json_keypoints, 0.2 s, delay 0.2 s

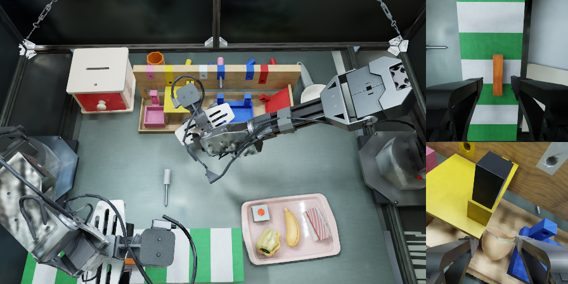R 164 43 31, 75 12 -65, 37 -89 27, 48. L -226 172 186, 0 -17 -99, -100 0 0, 34. Camera -289 26 770, 44 -1 -90, -2 -100 1
{"right": {"points": [73.3, 29.2, 108.8, 151.0, 73.6, 21.9, 176.3, 12.9, 40.3]}, "left": {"points": [-225.5, 192.9, 304.0, -253.0, 172.4, 185.9, -198.7, 172.5, 185.7]}}

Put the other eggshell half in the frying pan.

{"right": {"points": [71.9, 29.0, 108.1, 151.0, 70.4, 22.5, 173.5, 16.9, 38.6]}, "left": {"points": [-225.5, 192.9, 303.9, -253.0, 172.4, 185.8, -198.7, 172.3, 185.6]}}
